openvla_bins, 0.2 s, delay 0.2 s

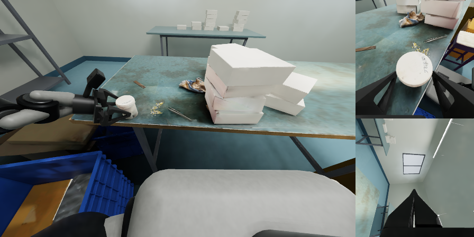R 511 -491 243, 45 -78 43, -15 -54 -83, 0. L -196 -39 393, 72 1 69, 54 62 -57, 79. Base. Camera 304, 2 -69 -73

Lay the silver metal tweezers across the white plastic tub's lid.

128 128 128 128 128 128 0 126 124 122 127 128 128 227 128 128 128
